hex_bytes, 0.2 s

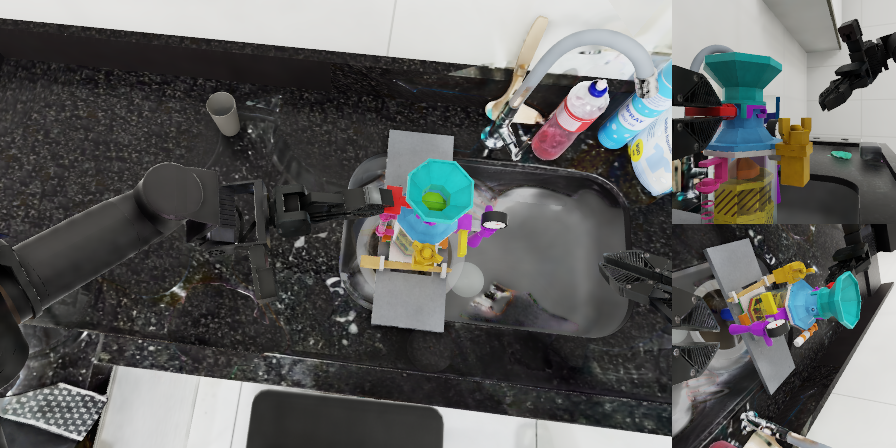R 379 674 156, -66 57 50, 60 -1 80, 10. L 70 693 260, 99 0 13, 0 100 0, 9. Camera 884, 0 95 31, 100 0 0

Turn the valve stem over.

800800800800800800E787FA8007FE800800800862
